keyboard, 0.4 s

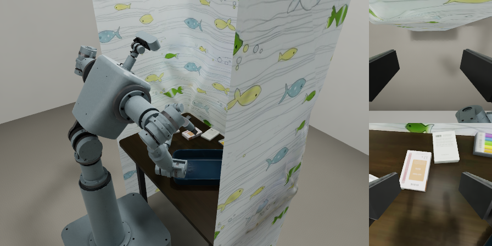R 36 1022 1422, 41 78 47, 71 5 -70, 88. L -321 757 1672, 2 100 -3, -80 0 -60, 88. Camera 1130, 0 56 83, 100 0 0

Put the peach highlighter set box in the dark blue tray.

R> a16 f28 w46 i1 q1 l1
